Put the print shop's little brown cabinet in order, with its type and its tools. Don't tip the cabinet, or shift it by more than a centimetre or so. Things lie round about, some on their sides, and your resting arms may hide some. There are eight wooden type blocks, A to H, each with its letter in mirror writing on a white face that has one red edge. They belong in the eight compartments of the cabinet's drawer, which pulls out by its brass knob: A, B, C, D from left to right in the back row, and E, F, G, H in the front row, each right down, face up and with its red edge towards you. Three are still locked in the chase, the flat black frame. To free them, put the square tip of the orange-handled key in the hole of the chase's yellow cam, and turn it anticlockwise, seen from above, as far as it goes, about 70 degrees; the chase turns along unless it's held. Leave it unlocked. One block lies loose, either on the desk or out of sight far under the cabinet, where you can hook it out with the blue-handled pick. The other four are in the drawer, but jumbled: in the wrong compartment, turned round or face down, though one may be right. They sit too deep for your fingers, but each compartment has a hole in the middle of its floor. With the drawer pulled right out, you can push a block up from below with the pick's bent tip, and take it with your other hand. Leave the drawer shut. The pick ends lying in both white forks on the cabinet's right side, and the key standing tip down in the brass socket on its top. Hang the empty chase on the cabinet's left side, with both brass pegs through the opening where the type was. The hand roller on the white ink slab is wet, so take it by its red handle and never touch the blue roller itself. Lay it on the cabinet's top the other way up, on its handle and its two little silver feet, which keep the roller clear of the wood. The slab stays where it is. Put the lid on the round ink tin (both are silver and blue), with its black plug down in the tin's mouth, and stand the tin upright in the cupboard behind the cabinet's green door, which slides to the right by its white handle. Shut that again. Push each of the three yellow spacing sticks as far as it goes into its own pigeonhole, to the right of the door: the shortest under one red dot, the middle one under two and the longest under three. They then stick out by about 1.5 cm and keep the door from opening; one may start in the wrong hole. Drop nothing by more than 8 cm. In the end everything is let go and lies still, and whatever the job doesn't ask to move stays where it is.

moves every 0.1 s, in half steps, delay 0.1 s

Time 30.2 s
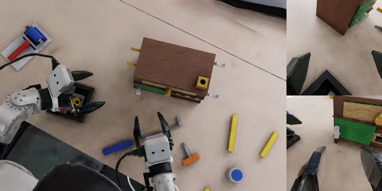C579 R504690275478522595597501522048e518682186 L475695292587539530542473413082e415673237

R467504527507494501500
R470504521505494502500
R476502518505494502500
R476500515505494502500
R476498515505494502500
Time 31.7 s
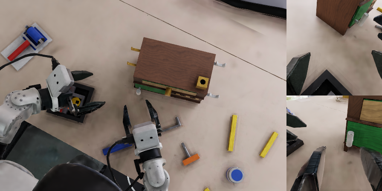C579 R498693282474517595596500527048e517684193 L475695292587539530542473413082e415673237

hold
hold
hold
R500500500500500500476
R500502500500500500477
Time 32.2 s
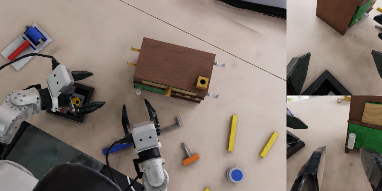C579 R497692282473517595596500527038e516684193 L475695292587539530542473413082e415673237

R500502500500500500486
hold
hold
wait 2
R502502517
R506504536
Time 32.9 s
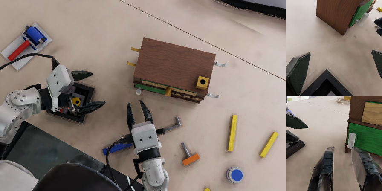C579 R497692283473516595596500527025e517684194 L475695292587539530542473413082e415673237

R510508547
R514514547
R529512523
R545506503
R554500491
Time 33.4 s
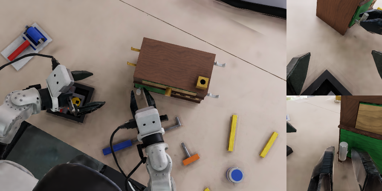C579 R500694290473517595596499528025e518685201 L475695292587539530542473413082e415673237

R558496489
R560496490
R557494492
R545496494
R538496495
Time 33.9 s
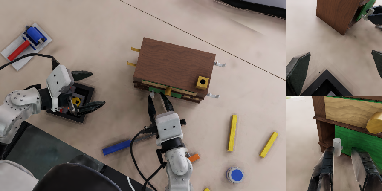C579 R510694288472517594596500529025e523683198 L475695292587539530542473413082e415673237

R534496495
R532496496
R530496497
R529496498
R524496498
